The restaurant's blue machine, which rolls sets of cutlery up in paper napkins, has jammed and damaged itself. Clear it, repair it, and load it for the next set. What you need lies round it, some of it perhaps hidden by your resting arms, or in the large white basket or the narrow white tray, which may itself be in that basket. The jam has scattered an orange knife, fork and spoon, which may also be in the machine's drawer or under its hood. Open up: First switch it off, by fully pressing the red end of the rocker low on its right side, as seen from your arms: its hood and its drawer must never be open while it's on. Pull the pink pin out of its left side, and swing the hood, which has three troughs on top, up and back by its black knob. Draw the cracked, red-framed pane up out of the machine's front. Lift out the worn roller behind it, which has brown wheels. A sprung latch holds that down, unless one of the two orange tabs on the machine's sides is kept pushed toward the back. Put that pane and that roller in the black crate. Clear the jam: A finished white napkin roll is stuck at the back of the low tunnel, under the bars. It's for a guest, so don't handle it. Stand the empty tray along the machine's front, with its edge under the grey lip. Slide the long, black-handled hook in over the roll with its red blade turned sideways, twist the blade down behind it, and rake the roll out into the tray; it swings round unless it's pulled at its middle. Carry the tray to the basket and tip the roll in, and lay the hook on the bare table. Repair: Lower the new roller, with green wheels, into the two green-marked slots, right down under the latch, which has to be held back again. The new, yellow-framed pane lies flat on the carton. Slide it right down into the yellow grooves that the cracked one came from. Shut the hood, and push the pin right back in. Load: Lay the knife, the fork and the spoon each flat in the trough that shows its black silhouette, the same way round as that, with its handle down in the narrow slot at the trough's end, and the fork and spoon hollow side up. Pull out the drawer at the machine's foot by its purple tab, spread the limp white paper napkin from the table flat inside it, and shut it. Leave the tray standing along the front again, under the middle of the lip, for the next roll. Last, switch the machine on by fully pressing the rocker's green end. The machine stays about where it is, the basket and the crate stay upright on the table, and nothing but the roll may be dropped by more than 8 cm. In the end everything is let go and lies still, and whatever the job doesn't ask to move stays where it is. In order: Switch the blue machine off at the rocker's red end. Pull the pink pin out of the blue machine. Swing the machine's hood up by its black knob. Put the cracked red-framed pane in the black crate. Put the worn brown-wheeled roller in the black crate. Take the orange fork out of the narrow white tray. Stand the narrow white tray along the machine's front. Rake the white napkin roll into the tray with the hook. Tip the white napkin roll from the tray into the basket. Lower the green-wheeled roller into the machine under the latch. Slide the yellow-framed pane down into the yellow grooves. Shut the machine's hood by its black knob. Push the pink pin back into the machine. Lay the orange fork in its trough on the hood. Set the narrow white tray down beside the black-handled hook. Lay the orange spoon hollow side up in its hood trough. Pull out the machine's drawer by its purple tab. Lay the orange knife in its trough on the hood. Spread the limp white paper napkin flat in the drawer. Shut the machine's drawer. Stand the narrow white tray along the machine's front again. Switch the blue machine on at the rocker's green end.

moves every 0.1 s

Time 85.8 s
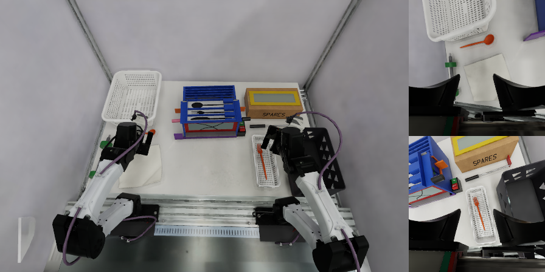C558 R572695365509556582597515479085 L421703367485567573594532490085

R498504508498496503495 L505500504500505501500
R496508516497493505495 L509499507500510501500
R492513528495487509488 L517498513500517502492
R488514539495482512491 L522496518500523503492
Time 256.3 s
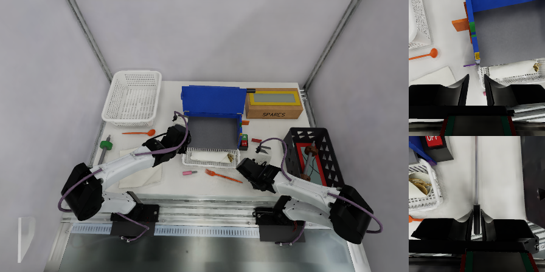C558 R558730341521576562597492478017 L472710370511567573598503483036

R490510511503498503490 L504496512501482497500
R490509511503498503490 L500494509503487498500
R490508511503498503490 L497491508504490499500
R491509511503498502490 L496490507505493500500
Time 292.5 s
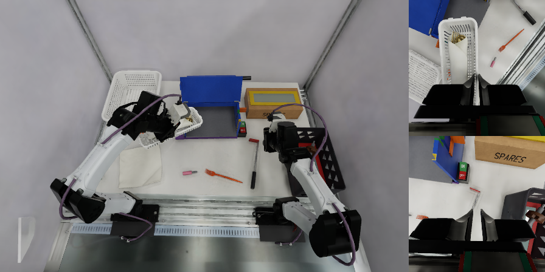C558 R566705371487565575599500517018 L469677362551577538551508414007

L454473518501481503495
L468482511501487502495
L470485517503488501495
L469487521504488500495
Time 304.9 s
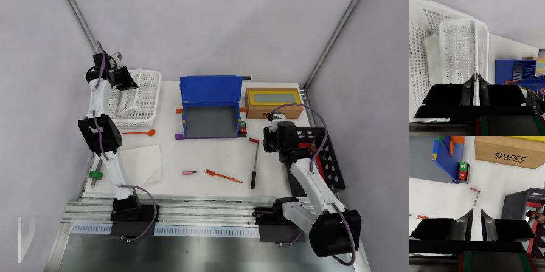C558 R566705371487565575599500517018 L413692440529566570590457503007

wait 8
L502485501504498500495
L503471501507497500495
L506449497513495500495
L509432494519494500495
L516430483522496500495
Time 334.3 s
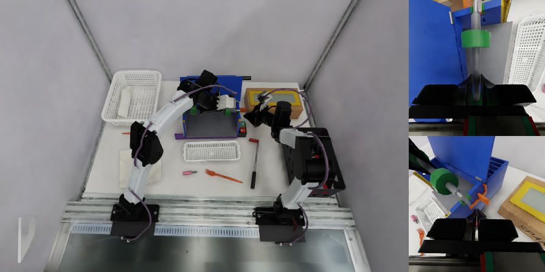C558 R546706409430526566571517569000 L506696407545584531499535407017

R500502519 L500497500
R500505519498499500500 L500497500
R500506515 L499501501500500501490
R500507512497499500500 L499504502500499503490
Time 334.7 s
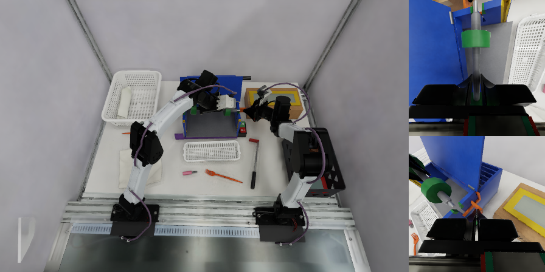C558 R546705416430525566571516569000 L506696407545584531499535407017

R499507509497499500500 L499508502500499503490
R500506510 L499513501500499503490
R500506512 L499521499498500503490
R501505513 L500525499498500503490
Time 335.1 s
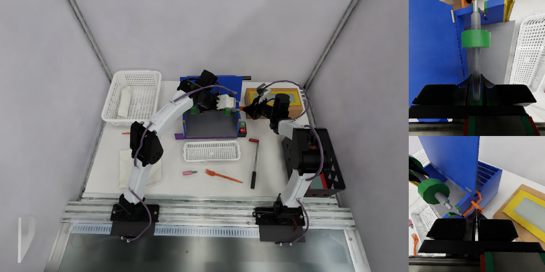C558 R545706418428526565569518570000 L505697407544584533500536407017

R501505510 L500525499
R501504507 L501523500
R502504504 L501517500
R502504503 L501512500
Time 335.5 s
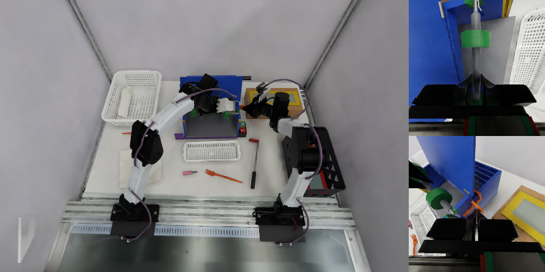C558 R545706420428526564569518570000 L505702407542585531499535406017

R502504503 L503507500
R502504503 L505506500
R502504503 L507506500
R502504503 L508506501
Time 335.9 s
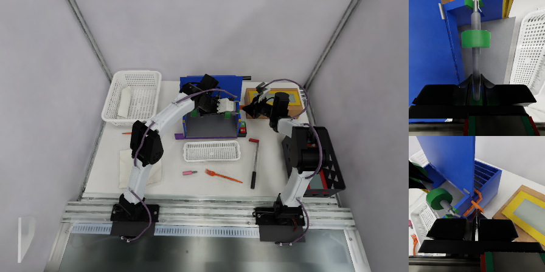C558 R545707420428526564569519570000 L506702407542585532499535406017

R502502503 L509506501
R502501503 L510507501
R502500503 L509507501
R502500502 L506511501
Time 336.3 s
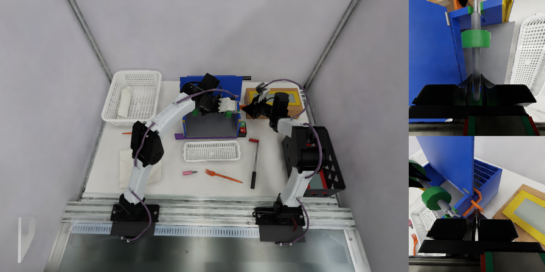C558 R545707420428527564569519570000 L508700407544584533499537407017

R502500502 L504515500
R502500502 L503516501
R502500502 L503520501498499500490
R502500502 L502524501498499498490
R502500502 L502528500498499497490
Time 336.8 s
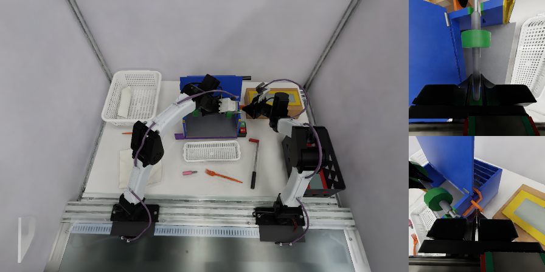C558 R545707420428527564569519570000 L508703407543584533499537407017

R502500502 L501528499498500496490
R502500502 L503519500499500493490
R502500502 L503510500500501491490
R502500502 L503507498500501491490
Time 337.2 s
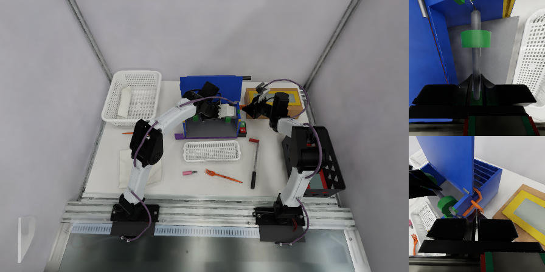C558 R545707420428527564569519570000 L507711407544584532500536407017

R501500502 L502506498500501491490
R502500502 L501507498500501492490
R502500502 L500508498499501493490
R501500502 L500505498499501494490
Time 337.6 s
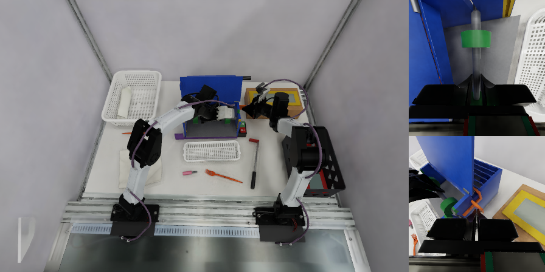C558 R545707420428527564569519570000 L507715407548582533502536407017

R502500502 L500504498499501495490
R501500502 L499504498499501496490
R502500502 L498503498500501496490
R502500502 L498505497499501497490
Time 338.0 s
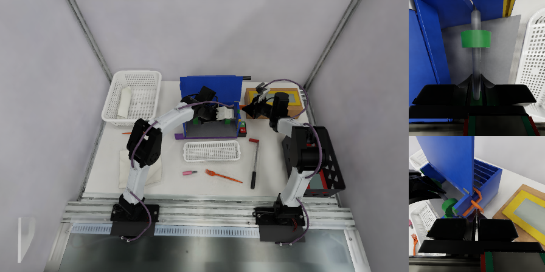C558 R545707420428527564569519570000 L508716407549581533502537407017

R502500502 L498507497
R501500502 L497507497
R502500502 L497507497
R502500502 L497507497
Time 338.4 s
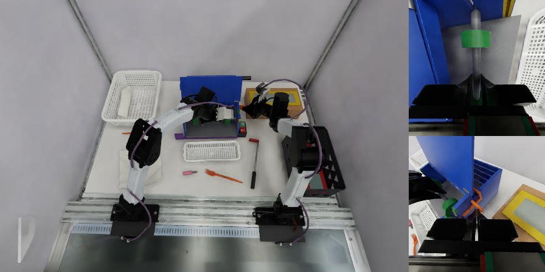C558 R545707420428527564569519570000 L508717407550580533502537407017

R502500502 L497506497
R502500502 L497506497
R501500502 L497506497
R502500502 L498505497
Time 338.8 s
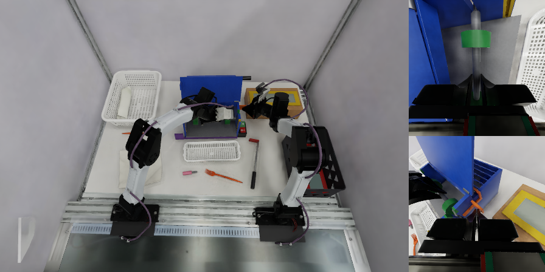C558 R545707420428527564569519570000 L508717408551579533503537407017

R502500502 L498505497
R502500502 L498505497
R502500502 L498505497
R502500502 L498505497
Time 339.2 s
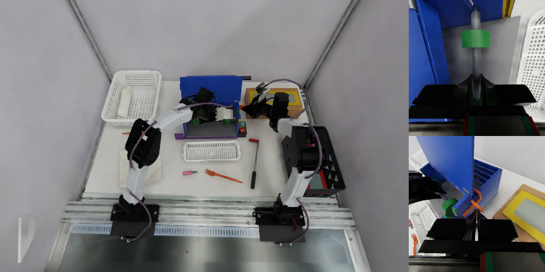C558 R545707420428527564569519570000 L508717408552579533503537407017

R502500502 L498505497
R502500502 L498505497
R501500502 L498505497
R502500502 L498505497
R502500502 L498505497
R502500502 L498505497
R502500502 L498505497
R502500502 L498505497
R502500502 L498505497
R501500502 L498505497
R502500502 L498505497
R502500502 L498504497
R502500502 L498504497
R501500502 L498504498
R501500502 L498504498
R502500498 L498504498
R502500493 L498504498
R502500486 L498504498
R502500479 L498504498
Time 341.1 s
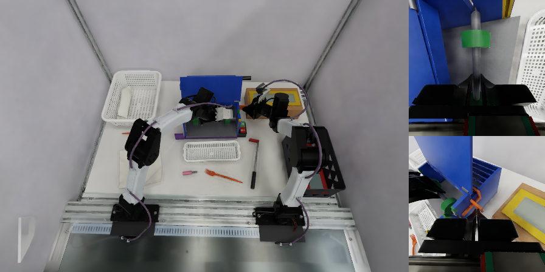C558 R546709419429528565570519569000 L508717407552579533503537407017

R502498471501501500500 L499503499
R499491465 L499503499
R510481467500501500500 L499503499499499501520
R522475470498504499500 L499503499500499501520
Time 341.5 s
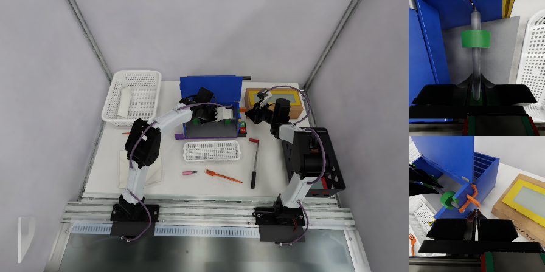C558 R550708415435530570576515563000 L507718407551580531502536407026

R526476474496504498500 L499503499500499501518
R527483482493505499500 L500488503503499498500
R524493491490504500500 L497478501503499498500
R522495501488505501500 L494470499503499498500
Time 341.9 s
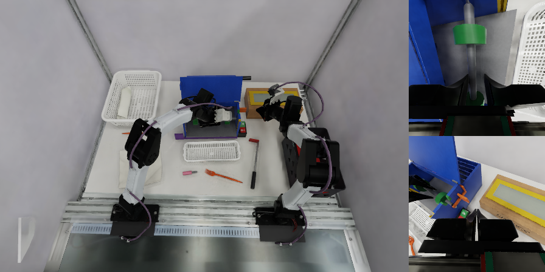C558 R562701415447533578584510553000 L506719405550581530502534406036

R522490511490505501500 L490462496503500498500
R520494517490506501500 L487454495503500497500
R518502517489506501500 L487448493504500497500
R516509519487507501500 L486449485505501494500
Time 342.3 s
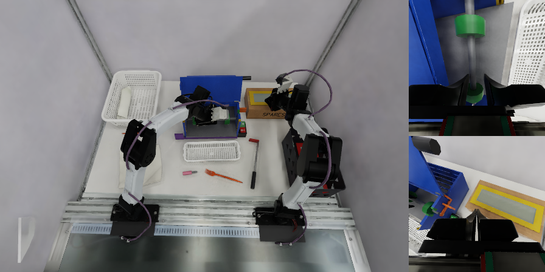C558 R571695424457536583590508544000 L502715404548583529502532405036

R515509521487508501500 L486451479506503490500
R514508523488508501500 L485454475506504488500
R512510524488509501500 L485457476508505484500
R511512524488510501500 L487460478510506482500
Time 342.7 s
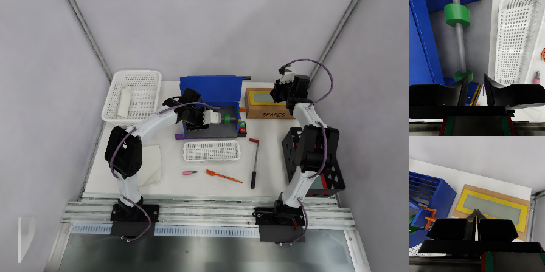C558 R579695436470542585595505531000 L493709393551582526502529404036

R509514524487511501500 L487465476512507480500
R501513512489506503500 L499464491513506482500
R500514513489507504500 L500464495515507481495
R498514516488508504500 L499465496516507480495
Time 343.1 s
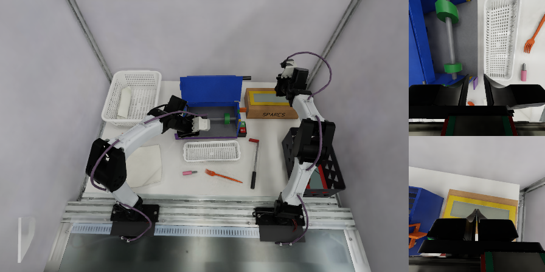C558 R586698445484549586598500518000 L486706382559577524503528404035

R499511524489509503500 L492472488514507480500
R497513525489509503500 L486471489515508480500
R496517519488509504500 L485470493516509479500
R495517516488508505500 L484475495516509480500
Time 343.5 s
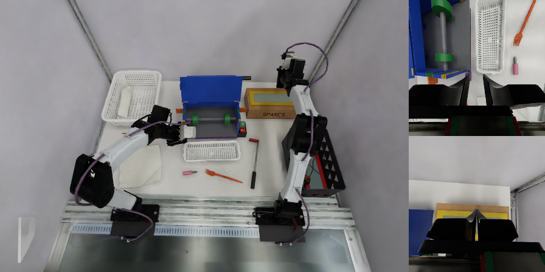C558 R593698458500553585600495503000 L475708373569568524505528404032

R491515507489505506500 L492477500515508484500
R486514497490501507500 L496477503515508486494
R481513489491498508500 L498478507515508487494
R478508489493497508500 L495481507514507488500
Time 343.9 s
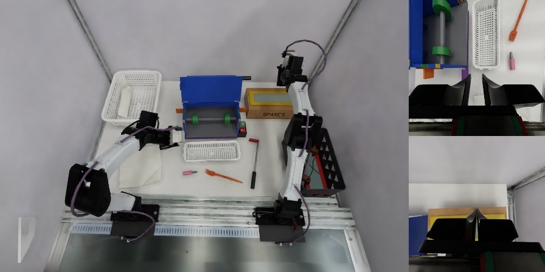C558 R596701460507557582600493497000 L470709370575561523506529405026

R478505492496496509500 L495482507514507489500
R477503494497496509500 L499480507514507490500
R479502496498495508500 L500479508514506491500
R483501496498496506500 L501479508513506492500
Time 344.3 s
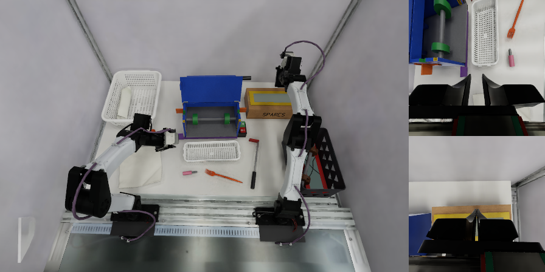C558 R593702459505560580600496497000 L466710369579558523505530405026

R488499497499496504500 L500480508513505493500
R494498498500497503500 L500482507512505493500
R498496500 L499484505511505494500
R501496500 L502483506510505494500
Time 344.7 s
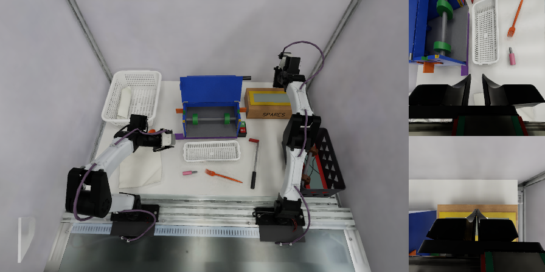C558 R589703459499561579600501501000 L464709369581554523505533406026

R503496500 L504483506510504495500
R504496500 L506483506510504495500
R504496500 L505484506509503496500
R502496500 L505482508509503496500
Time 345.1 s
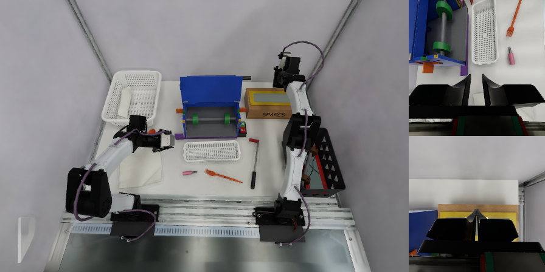C558 R589703459499561579600501501000 L464710369581554522504533406026

R501496500 L505482508510503496500
R501497500 L505483508509502496500
R502497500 L503486509508502497500
R502497500 L502491507505501498500
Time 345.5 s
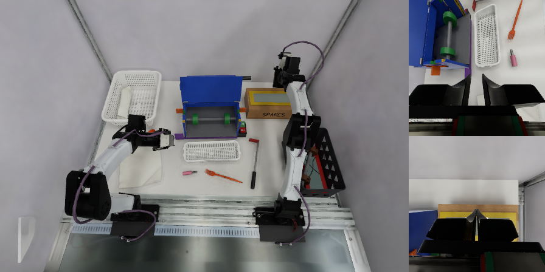C558 R589703459499561579600501501000 L465706369583550524503538408026

R501497500 L501496505
R501497500 L501498504
R501497500 L500499503
R501497500 L500499502
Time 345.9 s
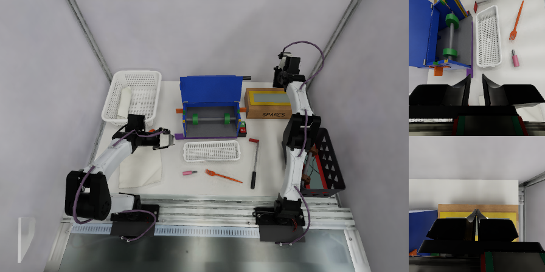C558 R589703459499561579600501501000 L465705370584548525503541409026

R501497500
R501497500
R501498500
hold
L500502499
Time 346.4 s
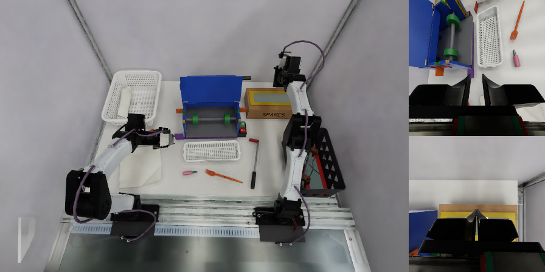C558 R589702459499560580600501501000 L465705371584548525503541409026

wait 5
R500507501498500500500
R500513501496500500500
R500522502493500500500
R500530503491500500500
R500533503491500500500
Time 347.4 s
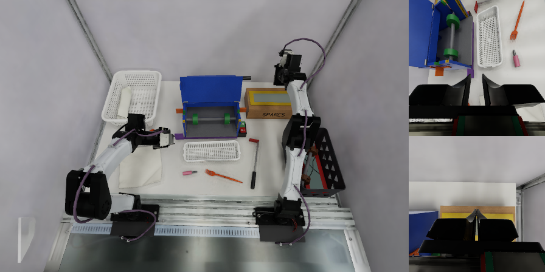C558 R589700460499559580600500501000 L465705371584548525503541409026

R500543499489500500500
R500546496489501500500
R500541497492501500500
R500538499494501500500
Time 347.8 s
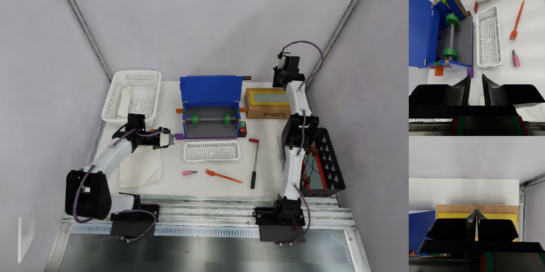C558 R589706460499563577600500501000 L465705371584548524503541409026

R500540499494501500500
R501534499495501500500
R501527502
R501527502
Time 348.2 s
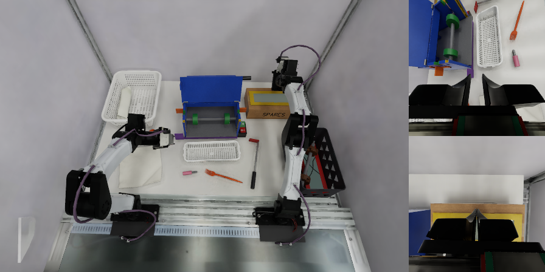C558 R589710459499565576600500501000 L465705371584548524503541409026

R500527501
R500529501497500500500
R501526500497501500500
R501520501
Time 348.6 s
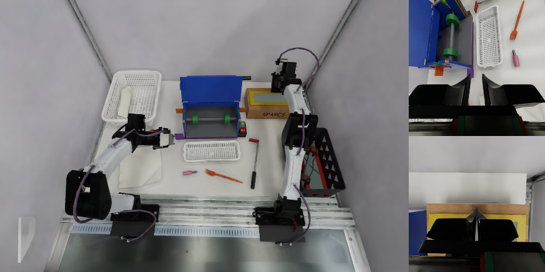C558 R589714459499565576600500501000 L465705371584548525503541409026

R500516501
R500516500
R500516499497500500500
R500516499496500500500
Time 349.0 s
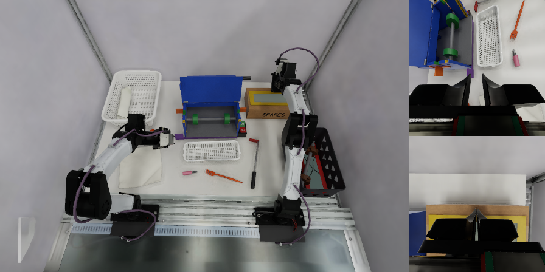C558 R589714460499565576600500501000 L465705371584549525503541409026

R500516499496500500500
R500515499497500500500
R500515499497501500500
R500515499497501500500
R500515499497501500500
R501514498496501500500
R501514497496500500500
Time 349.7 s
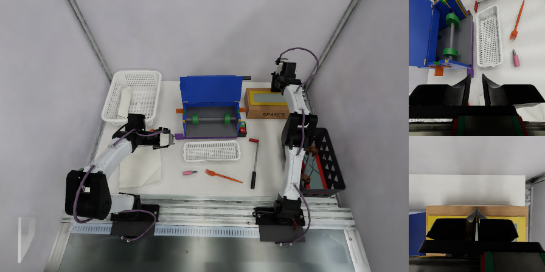C558 R590714460500564577600500501000 L465705371584549525503541409026

R500514496496500500500
R500514494495500501500
R500514494496500501500
R500515491493500501500
R499516487491500501500
R498517482487500501500
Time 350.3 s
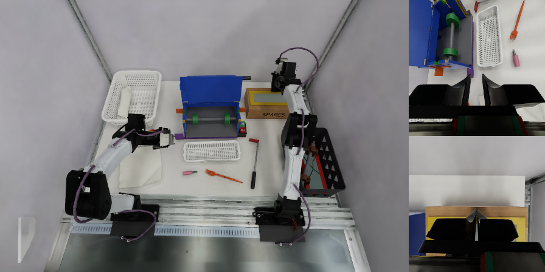C558 R590714461500564577600500501000 L465705371584549525503541409026

R498518476484500501500
R498518470481500501500
R499519464480500500500
R499518460480500500500
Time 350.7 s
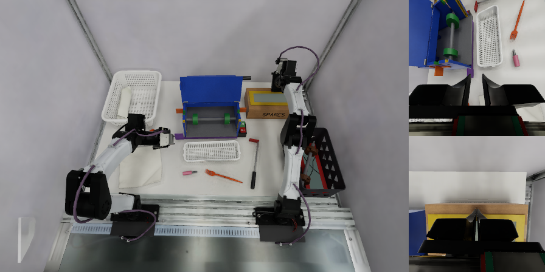C558 R590714459500568573600500500000 L465705371584549525503541409026

R499518459480500500500
R498518455480500501500
R498518449479500501500
R498518452480500501500
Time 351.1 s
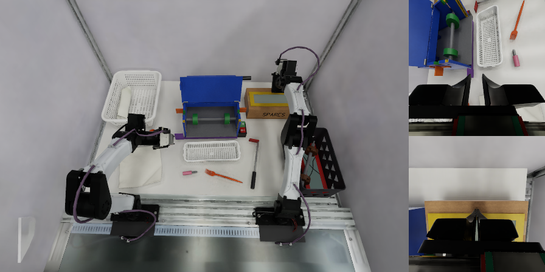C558 R590714456500571571600500500000 L465705371584549525503541409026

R497518452481499501500
R497518456483499501500
R497518455483499501500
R497518459484499501500
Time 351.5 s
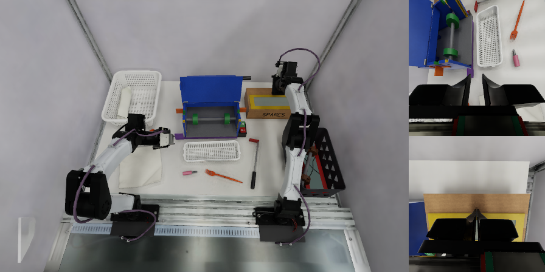C558 R590714452500573568600499501000 L465705371584549525503541409026

R498518461485500501500
R498517461485500501500
R498518459485500501500
R498518459485500501500
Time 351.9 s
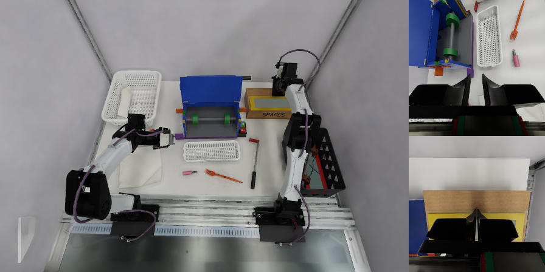C558 R590714450500573568600499501000 L465705371584549525503541409026

R498517461485500501500
R498517464485500502500
R499517467485500502500
R499517467485500502500
R498517467485500502500
R499517467485500502500
R499517467486500502500
R499517467486500502500
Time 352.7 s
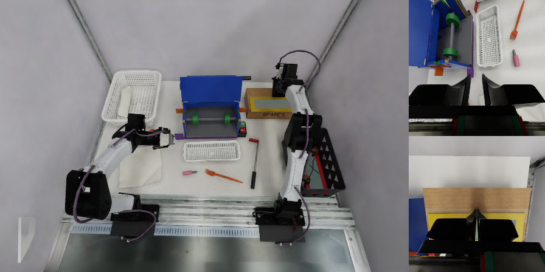C558 R589714448500573568600499501000 L465705371584549525503541409026

R498517465486500502500
R499517462485500502500
R499518462485500502500
R499517464485500502500
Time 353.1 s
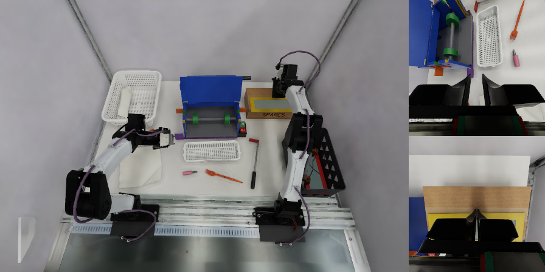C558 R589714448500573568600499501000 L465705371584549525503541409026

R499517466485500502500
R499517466485500502500
R499517466485500502500
R499517466485500502500
R499517466485500502500
R499517466485500502500
R499517464485500502500
R499517461485500502500
R499518461485500502500
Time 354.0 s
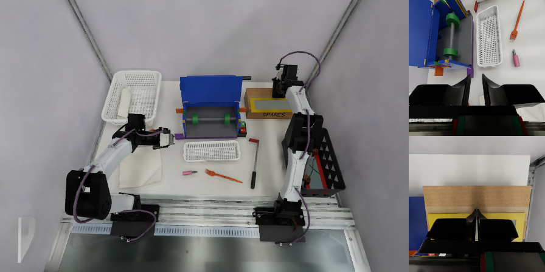C558 R589714447500573568600499501000 L465705371584549525503541409026

R499517463485500502500
R499517466485500502500
R500517467486500502500
R500517467486500502500
R499517467485500502500
